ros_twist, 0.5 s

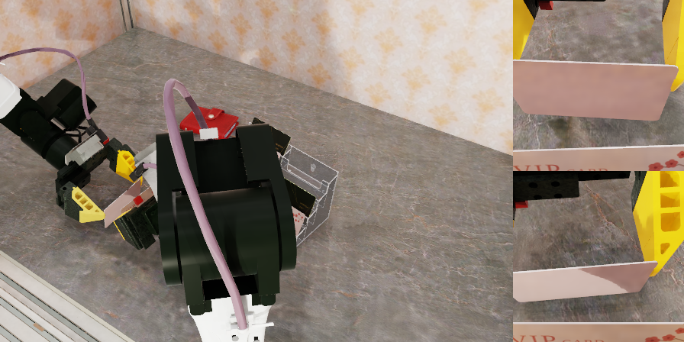R 254 55 68, 11 89 -44, 99 -10 3, 85. L 248 117 56, 1 -94 -34, -100 0 -3, 85. Camera -122 -392 652, 62 40 -68, 54 -84 0

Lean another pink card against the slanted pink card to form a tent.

right_twist: {linear: {x: 0.000, y: 0.016, z: -0.007}, angular: {x: -0.01, y: 0.01, z: 0.02}}
right_gripper: {position: 0.081}
left_twist: {linear: {x: -0.004, y: -0.021, z: -0.011}, angular: {x: 0.01, y: 0.04, z: -0.08}}
left_gripper: {position: 0.082}
